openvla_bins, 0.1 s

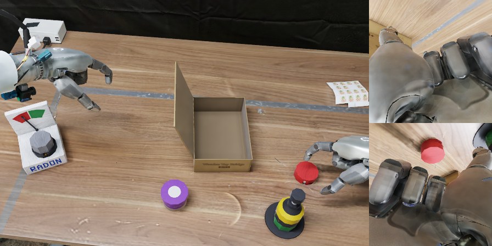R 318 124 875, -38 63 68, 23 78 -58, 77, tips -53 -123 233, -50 -214 234, -13 -144 130, 6 -146 130, 25 -150 123. L -192 -62 839, 29 58 76, 19 -81 55, 67, tips -44 126 238, -44 203 237, -12 143 138, 9 144 134, 28 149 125. Camera 849, 0 -60 -80

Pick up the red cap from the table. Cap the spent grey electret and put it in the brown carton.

130 124 133 129 132 128 216 128 128 128 128 128 128 128 128 128 128 128 128 128 128 128 110 137 134 131 120 141 189 128 128 128 128 128 128 128 128 128 128 128 128 128 128 128
